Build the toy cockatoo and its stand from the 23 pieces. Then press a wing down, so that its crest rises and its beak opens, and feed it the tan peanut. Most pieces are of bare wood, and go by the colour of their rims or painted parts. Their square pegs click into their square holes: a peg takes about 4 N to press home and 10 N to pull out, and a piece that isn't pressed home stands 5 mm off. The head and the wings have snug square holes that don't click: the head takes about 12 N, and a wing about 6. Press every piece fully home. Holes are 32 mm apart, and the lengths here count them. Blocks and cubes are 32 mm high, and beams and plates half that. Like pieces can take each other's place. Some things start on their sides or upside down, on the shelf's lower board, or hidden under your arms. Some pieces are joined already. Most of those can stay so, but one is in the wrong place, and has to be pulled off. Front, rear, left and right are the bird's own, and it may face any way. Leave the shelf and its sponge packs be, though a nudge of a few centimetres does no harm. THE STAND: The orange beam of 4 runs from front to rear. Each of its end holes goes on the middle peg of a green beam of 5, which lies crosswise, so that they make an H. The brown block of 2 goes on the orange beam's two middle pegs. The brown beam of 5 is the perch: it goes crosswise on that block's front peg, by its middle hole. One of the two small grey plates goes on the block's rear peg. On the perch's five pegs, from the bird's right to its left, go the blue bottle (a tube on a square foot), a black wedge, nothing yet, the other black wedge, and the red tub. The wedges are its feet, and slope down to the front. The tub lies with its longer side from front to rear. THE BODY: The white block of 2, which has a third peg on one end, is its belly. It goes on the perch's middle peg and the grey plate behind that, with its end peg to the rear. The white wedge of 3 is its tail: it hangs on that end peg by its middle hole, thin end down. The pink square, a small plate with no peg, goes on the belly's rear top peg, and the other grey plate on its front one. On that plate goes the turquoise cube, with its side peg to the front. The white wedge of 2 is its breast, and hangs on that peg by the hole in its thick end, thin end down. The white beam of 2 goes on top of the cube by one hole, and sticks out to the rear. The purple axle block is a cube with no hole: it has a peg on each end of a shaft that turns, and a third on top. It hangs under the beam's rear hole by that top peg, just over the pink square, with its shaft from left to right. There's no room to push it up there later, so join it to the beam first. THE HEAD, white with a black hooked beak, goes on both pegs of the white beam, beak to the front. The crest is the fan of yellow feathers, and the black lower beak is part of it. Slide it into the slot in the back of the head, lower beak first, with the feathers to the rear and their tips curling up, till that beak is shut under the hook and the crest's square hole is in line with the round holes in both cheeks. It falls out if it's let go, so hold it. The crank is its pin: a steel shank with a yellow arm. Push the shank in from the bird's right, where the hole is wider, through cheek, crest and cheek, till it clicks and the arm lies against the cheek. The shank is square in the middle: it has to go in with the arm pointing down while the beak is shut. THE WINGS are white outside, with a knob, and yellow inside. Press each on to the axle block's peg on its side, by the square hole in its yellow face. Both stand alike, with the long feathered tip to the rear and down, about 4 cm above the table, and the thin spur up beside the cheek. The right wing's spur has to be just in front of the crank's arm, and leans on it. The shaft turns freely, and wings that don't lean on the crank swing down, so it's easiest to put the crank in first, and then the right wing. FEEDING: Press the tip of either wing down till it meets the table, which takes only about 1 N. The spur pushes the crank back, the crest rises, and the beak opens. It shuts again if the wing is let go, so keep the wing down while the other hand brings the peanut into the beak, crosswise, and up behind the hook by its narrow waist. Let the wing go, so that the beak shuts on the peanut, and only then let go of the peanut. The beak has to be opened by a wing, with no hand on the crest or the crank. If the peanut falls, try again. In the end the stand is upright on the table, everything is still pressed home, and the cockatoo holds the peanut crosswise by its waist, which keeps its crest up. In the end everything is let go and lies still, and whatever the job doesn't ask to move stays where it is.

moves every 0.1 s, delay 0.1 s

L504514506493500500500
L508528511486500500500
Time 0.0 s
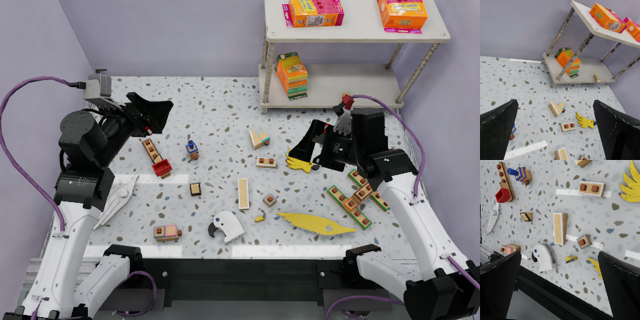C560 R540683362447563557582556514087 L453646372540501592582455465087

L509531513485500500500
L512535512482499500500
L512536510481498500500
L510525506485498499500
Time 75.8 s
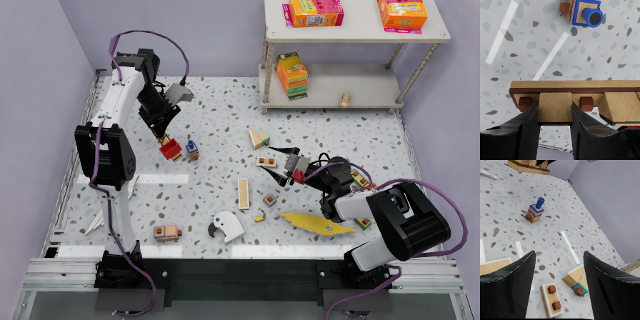C560 R516697367410492542539448576053 L438708392521598499555487418031

L454538509499506524490
L460543508498505522490
L465542509499505519490
L473542510500504515490
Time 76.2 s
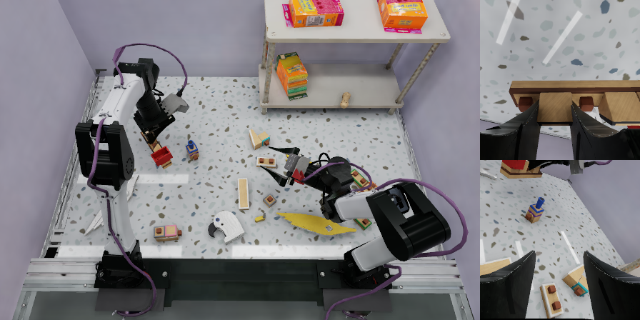C560 R516697367410492542539448576053 L430716393507600498554495416031

L479542508499503512490
L482539508499503510490
L484535507498502509490
L484530506498502509490
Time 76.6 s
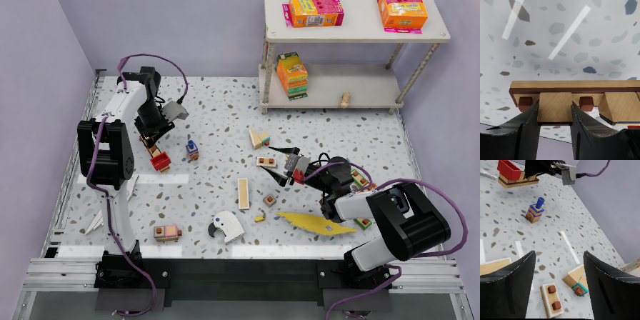C560 R516697367410492542539448576053 L427724394503600500554498416031

L485528504497502509490
L485526502496502509490
L485523501496502509490
L485523499496502508490
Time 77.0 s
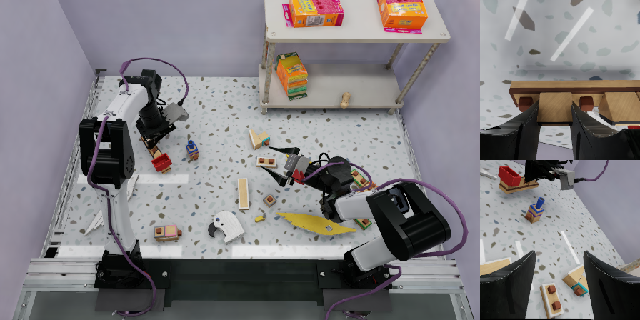C560 R516697367410492542539448576053 L427727395503600501554500416031

L486523498495502508490
L486523498495502508490
L486521499496502508490
L486521499496502508490
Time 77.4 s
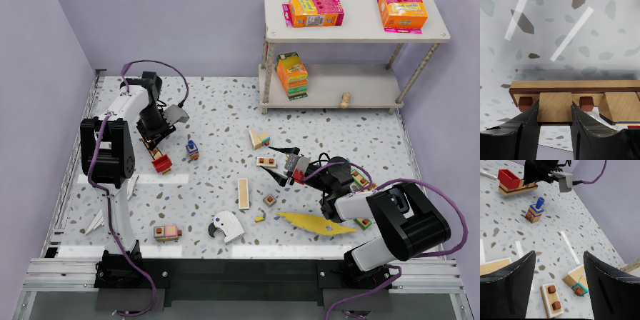C560 R516697367410492542539448576053 L427729395503600501554500416031

L486521498495502508490
L486519498495502508490
L486519498495502508490
L486519498495502508490
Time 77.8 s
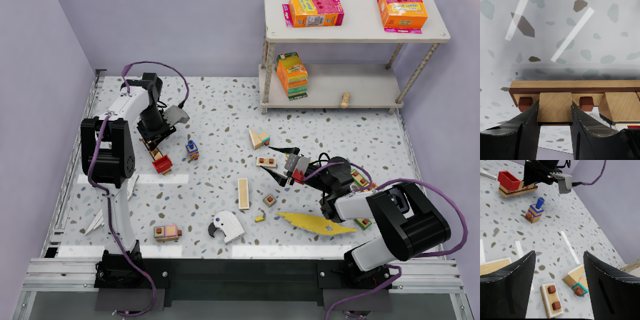C560 R516697367410492542539448576053 L427730395503600502554500416031

L486518498495502508490
L486518497495502508490
L486518497495502508490
L486517497495502508490
L486517497495502508490
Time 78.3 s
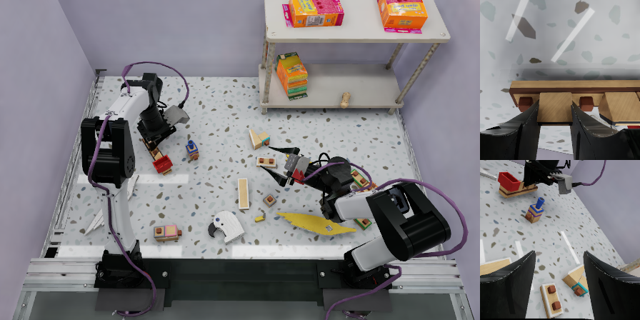C560 R516697367410492542539448576053 L427731396503600502554500416031

L486517497495502508490
L486517497495502508490
L486517497495502508490
L486517496495502508490
L487515496495502508490
L489509497497501506490
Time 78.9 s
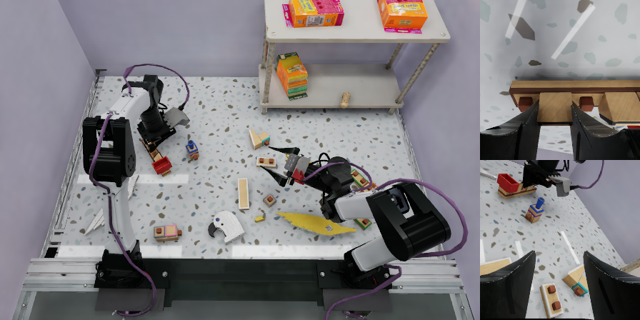C560 R516697367410492542539448576053 L426733395501600500553500415031

L492504499498501505490
L492504499498501505490
L492504499498501505514
L492504499498501505500
L492504499498501505500
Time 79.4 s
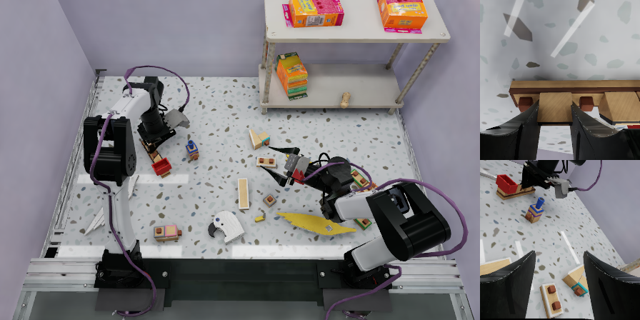C560 R516697367410492542539448576053 L426734395500600499553499415036

L493503499498501504493
L494503499498501504493
L494503499498501504494
L495503500499501503500
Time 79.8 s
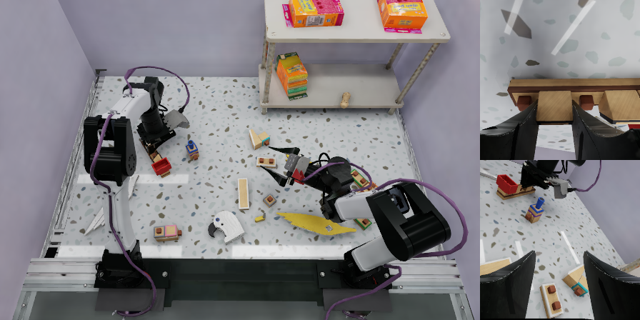C560 R516697367410492542539448576053 L425734395499600498552499415035

L495503501499500503500
L495503501
L496503501
L496503501
L499499501500500500500
L503496501501499498500
L502493500
L500490499
L499486499
L497482498
L497482498
L498482499
L501483501
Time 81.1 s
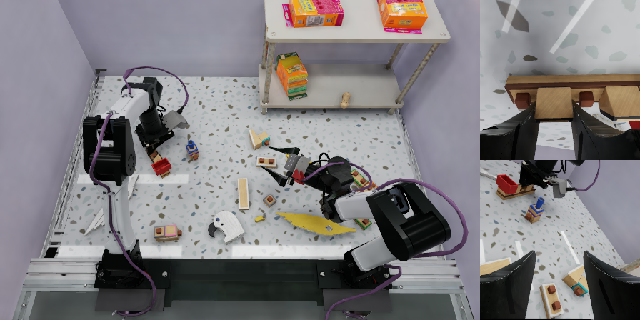C560 R516697367410492542539448576053 L424734394498600496553498415034

L503483503503500498500
L503483503503500498500
L503483503503500498500
L503483503503500499500
L503483503503500498500
L503483503503500498500
L503483503503500498500
L503483503503500498500
L503483503503500499500
L503484504503500499500
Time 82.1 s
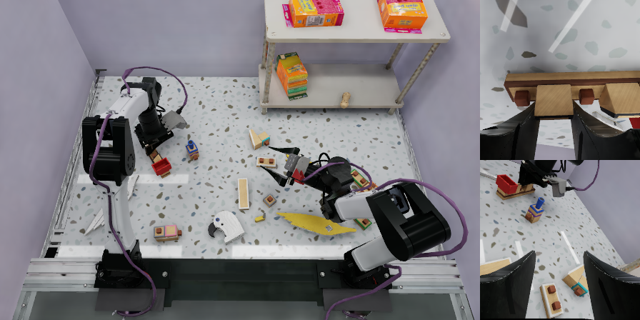C560 R516697367410492542539448576053 L423734393498600496553497415034

L503486504504500499500
L503487504504500498500
L503488504504500499500
L503489504504500499500
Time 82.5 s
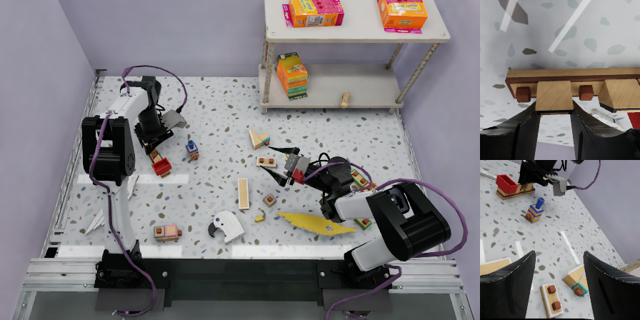C560 R516697367410492542539448576053 L423733393498600496553497415034

L503489504504500499500
L503489503504500499500
L503489504504500499500
L503489503504500499500
L503490503503500499500
L503490503503500499500
L503490503503500499500
L503490504503500499500
L503490504504500499500
L503482504504500499500
L503473504503500499500
L506458503503500499500
L508445503503500499500
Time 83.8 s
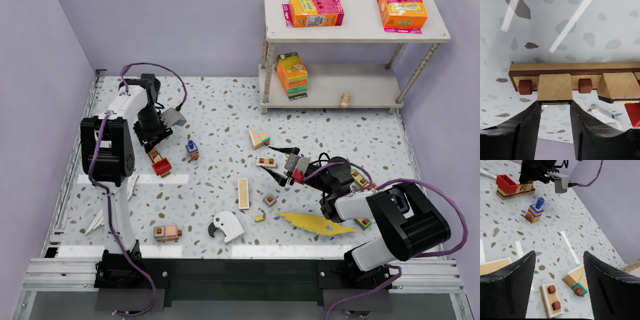C560 R516697367410492542539448576053 L423729394498600497553498415034

L521449500502502499500
L532458498
L542470495499503499500
L550482493498503499500
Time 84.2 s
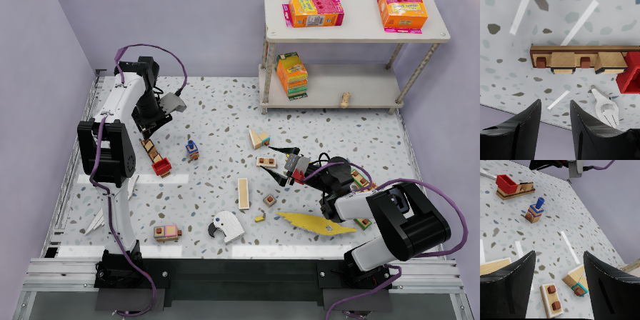C560 R516697367410492542539448576053 L427715397499600502551502414034

L551491493497502499500
L549499493497501499500
L549506494497500499500
L550513493496500499500
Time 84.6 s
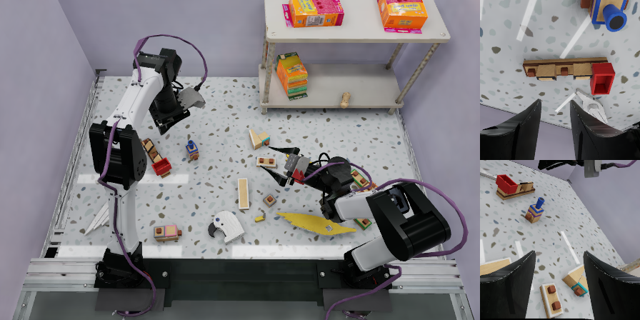C560 R516697367410492542539448576053 L442707396500600504546504411034

L548517493496500500500
L536516495496499500500
L529520496497499500500
L523522497497498500500
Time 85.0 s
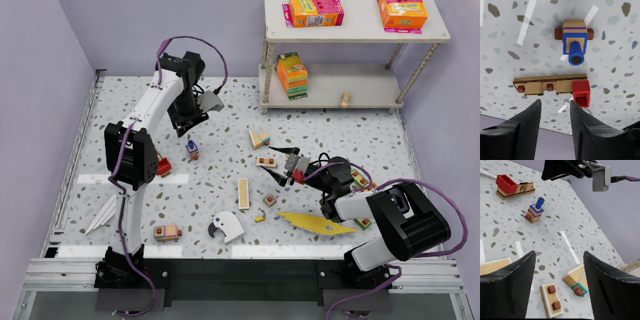C560 R516697367410492542539448576053 L454708394500600503543503410034

L522525497
L521526498
L518530498497499500500
L513532499497499500500
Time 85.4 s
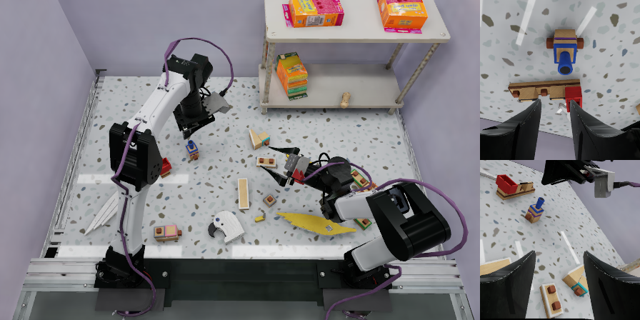C560 R516697367410492542539448576053 L459709393500600503544503410034

L510532499497499500500
L509527500
L509525502
L509525501
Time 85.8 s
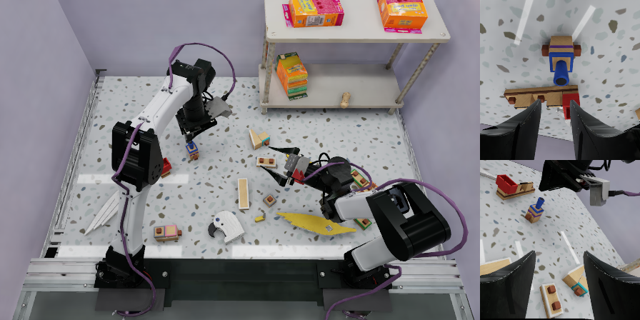C560 R516697367410492542539448576053 L459713393500600502544502410034

L509524500
L508523499
L508522500
L508522499
